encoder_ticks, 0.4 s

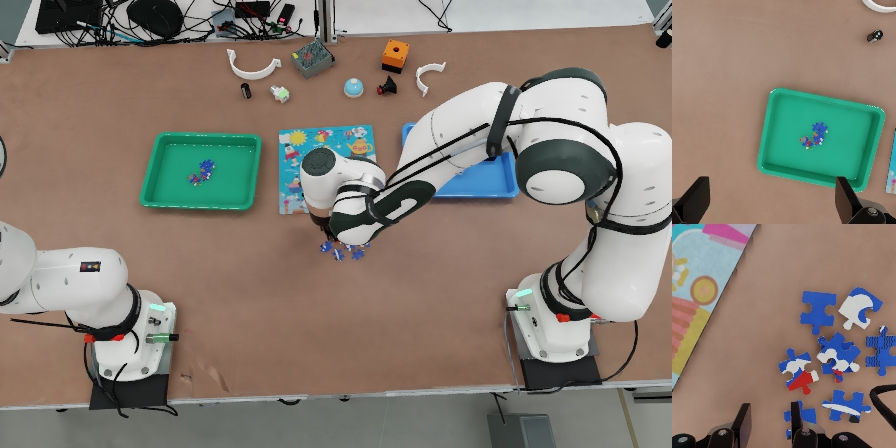R joints 57 31 11 -116 -12 145 136, 212 29 37, -1 -2 -100, -86 -51 2, 32. L joints 3 -3 -9 -91 2 87 -12, 530 491 506, 0 4 -100, 10 -99 -4, 90. Camera -233 9 1076, 41 0 -91, -4 -100 -1
2693,2397,2178,729,1916,3694,3595,32,2079,2009,1951,1018,2076,3040,1917,90

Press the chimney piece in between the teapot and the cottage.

2713,2402,2188,710,1899,3730,3583,32,2079,2009,1951,1018,2076,3040,1917,90
